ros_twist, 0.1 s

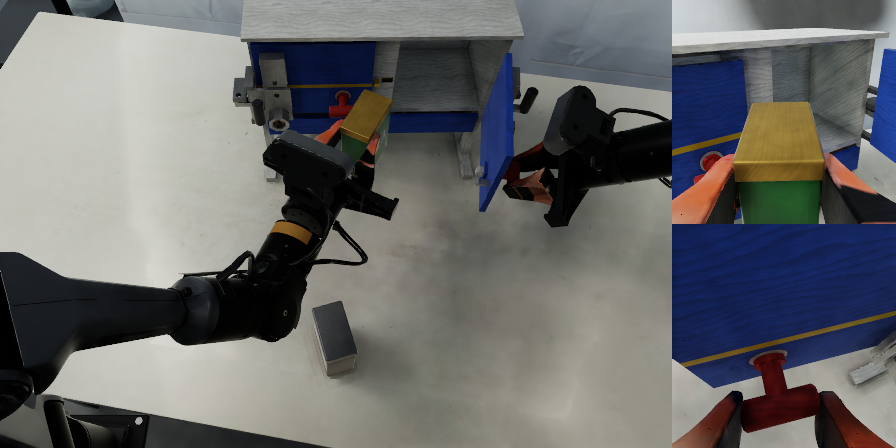R 395 -188 167, 19 65 -74, 96 -30 -1, 41. L 381 24 222, 95 -31 -4, -32 -95 -2, 40. Camera 6 -3 704, 47 6 -88, 14 -99 1

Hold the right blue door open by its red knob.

right_twist: {linear: {x: 0.000, y: 0.000, z: 0.000}, angular: {x: -0.01, y: -0.02, z: 0.02}}
right_gripper: {position: 0.036}
left_twist: {linear: {x: 0.119, y: -0.130, z: -0.006}, angular: {x: -0.01, y: -0.01, z: 0.18}}
left_gripper: {position: 0.024}
